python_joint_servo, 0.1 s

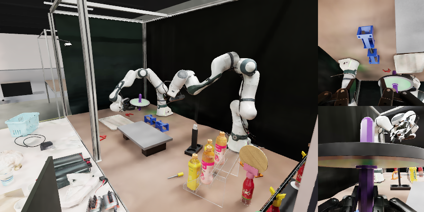R joints -22 40 14 -108 54 69 -145, 428 -342 225, -52 85 12, 85 53 -8, 28. L joints -30 -8 -5 -123 -55 119 -88, 377 77 391, -21 -72 -66, 98 -20 -9, 47. Camera 1284 1222 755, -56 -78 -28, -82 58 0
right.servo_j([-0.377, 0.693, 0.250, -1.885, 0.947, 1.196, -2.524])
right.gripper.move(0.028)
left.servo_j([-0.531, -0.143, -0.082, -2.142, -0.952, 2.074, -1.544])
left.gripper.move(0.047)

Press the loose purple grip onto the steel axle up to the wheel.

right.servo_j([-0.402, 0.671, 0.200, -1.872, 0.918, 1.227, -2.496])
right.gripper.move(0.000)
left.servo_j([-0.505, -0.200, -0.062, -2.186, -0.868, 2.048, -1.578])
left.gripper.move(0.052)
